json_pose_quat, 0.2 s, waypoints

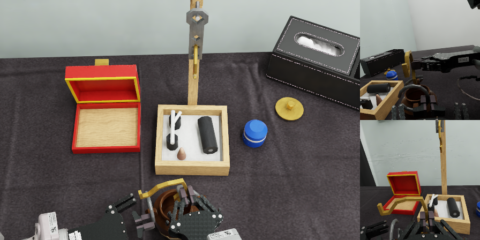R 413 5 136, 96 28 3, 28 -96 -9, 5. L 377 68 91, 28 -96 3, -95 -28 -14, 7. Camera 89 13 838, 56 0 -83, 1 -100 0
{"right": {"position": [0.413, 0.005, 0.136], "rotation": [0.134, -0.692, -0.064, -0.707], "gripper": 0.005}, "left": {"position": [0.377, 0.068, 0.091], "rotation": [0.389, 0.528, -0.455, 0.602], "gripper": 0.007}}

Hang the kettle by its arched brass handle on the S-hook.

{"right": {"position": [0.415, -0.005, 0.149], "rotation": [0.069, -0.684, -0.125, -0.715], "gripper": 0.000}, "left": {"rotation": [0.389, 0.528, -0.455, 0.603], "gripper": 0.000}}
